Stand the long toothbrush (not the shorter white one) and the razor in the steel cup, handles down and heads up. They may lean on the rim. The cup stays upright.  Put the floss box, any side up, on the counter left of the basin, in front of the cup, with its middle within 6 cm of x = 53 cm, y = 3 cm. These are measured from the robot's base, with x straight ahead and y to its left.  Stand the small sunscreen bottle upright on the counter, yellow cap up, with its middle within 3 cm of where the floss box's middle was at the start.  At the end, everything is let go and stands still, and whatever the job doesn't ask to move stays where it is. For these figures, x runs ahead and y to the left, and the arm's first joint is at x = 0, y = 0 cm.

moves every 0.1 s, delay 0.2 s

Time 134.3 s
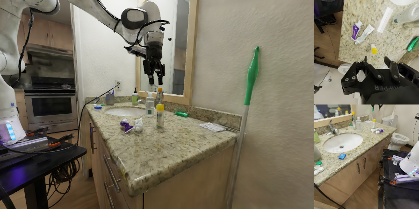C508 R498499392511599492559500581067e375409380

hold
hold
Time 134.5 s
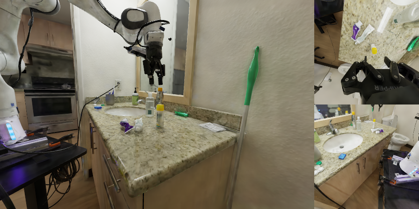C508 R498499392511599492559500581067e375409380

done
